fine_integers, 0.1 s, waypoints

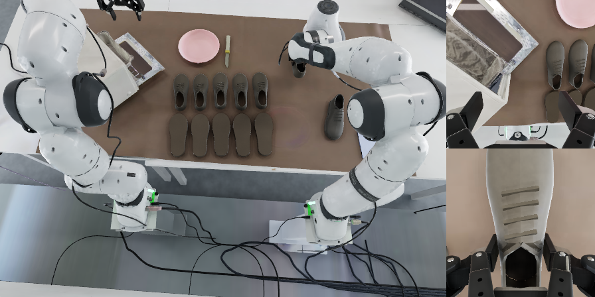R 604 -271 80, 12 1 -99, 7 -100 0, 51. L 555 409 332, -8 -3 -100, 0 -100 3, 88. Camera -180 20 1085, 33 2 -94, 6 -100 0
60358,-27110,7996,-31292,-1143,-1905,5148,55527,40942,33171,31060,-83,-1166,8818

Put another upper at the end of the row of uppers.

54095,-24185,8582,-31382,-232,-2118,1185,55525,40938,33175,31060,-83,-1166,8840
